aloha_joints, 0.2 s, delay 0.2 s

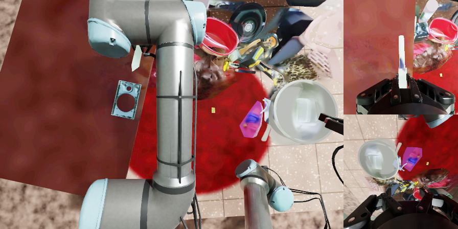R joints 45 -127 111 -95 -71 -41, 372 -310 412, 47 0 -88, 0 100 0, 87. L joints 87 -64 54 -78 -90 -170, 671 349 355, -1 1 -100, -23 -97 -1, 27. Camera 373 246 896, 6 -2 -100, -5 -100 1
[1.514, -1.123, 0.936, -1.369, -1.563, -2.962, 0.31, 0.787, -2.208, 1.933, -1.655, -1.234, -0.722, 1.00]

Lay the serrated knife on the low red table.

[1.552, -1.101, 0.971, -1.423, -1.563, -2.937, 0.00, 0.787, -2.208, 1.933, -1.655, -1.234, -0.722, 1.00]
